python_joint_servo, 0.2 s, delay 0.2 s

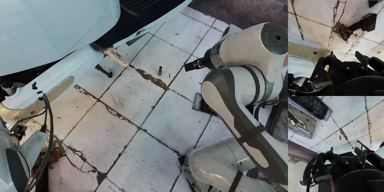R joints -4 -63 -7 -161 -2 125 -8, 344 -361 383, 45 2 -89, 1 100 2, 89. L joints 20 -67 -19 -171 -3 123 -43, 297 378 303, 26 31 -92, -79 61 -2, 89. Camera 52 -30 963, 38 -14 -92, -35 -94 0
right.servo_j([-0.068, -1.092, -0.123, -2.817, -0.036, 2.187, -0.140])
right.gripper.move(0.089)
left.servo_j([0.355, -1.170, -0.328, -2.982, -0.050, 2.155, -0.743])
left.gripper.move(0.089)

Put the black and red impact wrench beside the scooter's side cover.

left.servo_j([0.475, -1.142, -0.487, -2.986, -0.113, 2.091, -1.070])
